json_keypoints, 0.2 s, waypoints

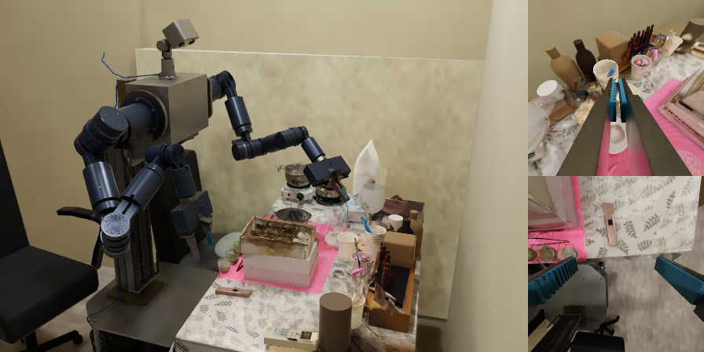R 301 -358 153, 25 1 -97, 1 -100 -1, 92. L 648 62 207, 67 -47 -57, -59 -81 -3, 4. Camera 959 -1611 900, -32 88 -34, 94 35 0
{"right": {"points": [270.9, -359.1, 269.0, 300.7, -302.2, 153.2, 301.3, -414.2, 152.5]}, "left": {"points": [566.9, 117.7, 276.4, 640.7, 52.1, 207.1, 654.7, 71.5, 207.8]}}

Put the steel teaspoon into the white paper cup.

{"right": {"points": [270.8, -359.2, 269.0, 300.7, -302.4, 153.2, 301.3, -414.4, 152.5]}, "left": {"points": [564.6, 101.8, 264.3, 643.3, 31.6, 206.2, 655.2, 47.7, 206.2]}}
